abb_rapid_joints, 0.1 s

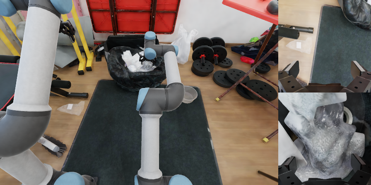R joints -180 -32 28 -94 -89 7, 887 -118 200, 15 1 -99, -12 -99 -3, 85. L joints -187 -79 42 -63 -90 -12, 548 315 603, 17 -2 -98, 7 -100 3, 85. Camera -55 -60 953, 64 1 -77, 2 -100 1
T_ROB_R: MoveAbsJ [-180.0,-32.3,27.9,-94.2,-89.4,6.5], vmax, fine, tool0;
T_ROB_R: g_MoveTo 84.8;
T_ROB_L: MoveAbsJ [-187.1,-78.9,41.6,-62.7,-90.0,-11.5], vmax, fine, tool0;
T_ROB_L: g_MoveTo 84.8;

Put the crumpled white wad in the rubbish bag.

T_ROB_R: MoveAbsJ [-180.3,-37.5,32.7,-93.9,-89.3,5.7], vmax, fine, tool0;
T_ROB_R: g_MoveTo 85.0;
T_ROB_L: g_MoveTo 85.0;
